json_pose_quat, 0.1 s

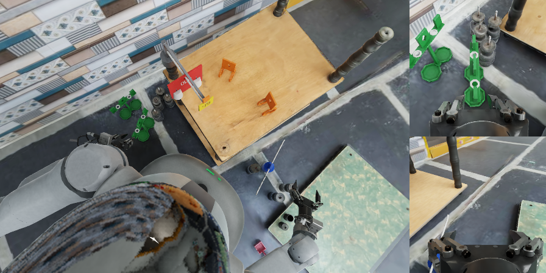R 427 -328 240, 79 23 -57, 26 -97 -2, 97. L 61 437 182, 47 19 -86, 38 -93 0, 40. Camera 128 8 1257, 16 14 -98, 67 -75 0
{"right": {"position": [0.427, -0.328, 0.240], "rotation": [0.071, -0.878, -0.112, -0.460], "gripper": 0.097}, "left": {"position": [0.061, 0.437, 0.182], "rotation": [0.051, -0.947, -0.184, -0.258], "gripper": 0.040}}

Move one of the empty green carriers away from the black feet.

{"left": {"position": [0.066, 0.441, 0.165], "rotation": [0.052, -0.948, -0.184, -0.255]}}
